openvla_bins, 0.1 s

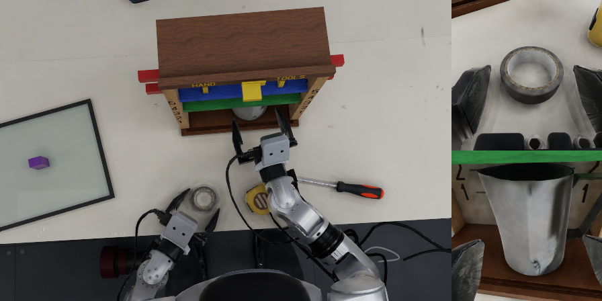R 61 -62 782, -26 -92 28, 97 -25 6, 83. L -50 108 808, 49 -73 47, 86 51 -9, 69. Camera 831, 0 -17 -99

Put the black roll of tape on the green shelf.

131 137 125 126 127 126 255 128 128 129 128 128 128 214
